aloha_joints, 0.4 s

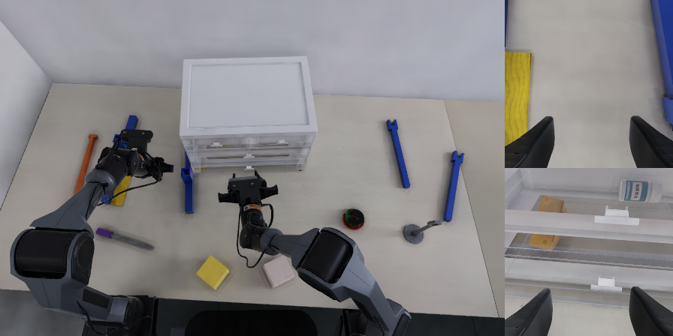R joints 52 125 -62 66 -48 -32, 375 33 69, 89 17 -42, 19 -98 1, 55. L joints -4 99 -57 6 32 -2, 377 306 101, 36 5 -93, -2 -100 -7, 53. Camera 10 -6 937, 41 2 -91, 5 -100 0
[-0.071, 1.724, -0.995, 0.099, 0.556, -0.039, 0.54, 0.905, 2.184, -1.077, 1.149, -0.831, -0.550, 0.56]

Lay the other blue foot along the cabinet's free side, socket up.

[0.160, 1.863, -1.180, -0.051, 0.714, 0.292, 0.55, 0.823, 2.072, -0.979, 1.006, -0.607, -0.643, 0.56]
